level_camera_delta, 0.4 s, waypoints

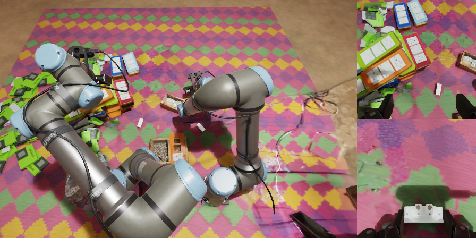R 93 1036 824, -20 82 53, 94 0 35, 56. L -338 638 539, 2 88 47, 100 -3 1, 87. Camera 1059, 0 87 50, 100 0 0

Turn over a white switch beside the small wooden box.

R501506500502500501460
